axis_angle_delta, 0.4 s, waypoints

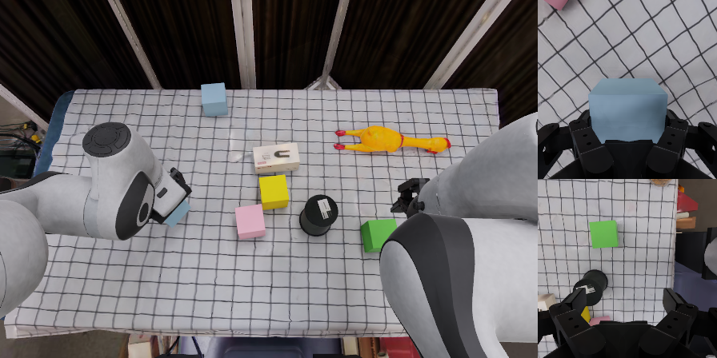R 330 -251 315, -1 1 -100, -100 2 1, 85. L 452 221 99, 0 2 -100, -79 61 1, 65. Camera 223 -22 838, 37 -1 -93, 0 -100 1

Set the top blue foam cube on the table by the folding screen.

left position: 0.1 0.4 -3.1; rotation: -0.81 -0.11 0.58 0.9; gripper: 2.4
